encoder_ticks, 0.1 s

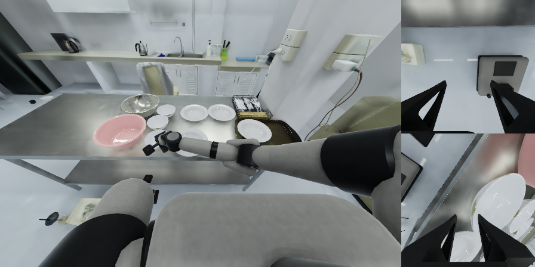R joints -30 -14 -71 -73 -58 32 -63, 469 262 47, 30 27 -91, 68 61 41, 43. L joints 41 35 18 -121 14 66 -14, 253 351 -175, 15 1 -99, 0 -100 -1, 89. Torso joints 654. Base. Camera 67 61 582, 69 -2 -72, 0 -100 2
1703,1883,1235,1221,1382,2415,1336,43,2516,2445,2252,676,2206,2798,1883,89,654,0,0,2048

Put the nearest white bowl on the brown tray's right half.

1713,1868,1240,1252,1379,2403,1350,45,2516,2445,2252,676,2206,2798,1883,89,654,0,0,2048
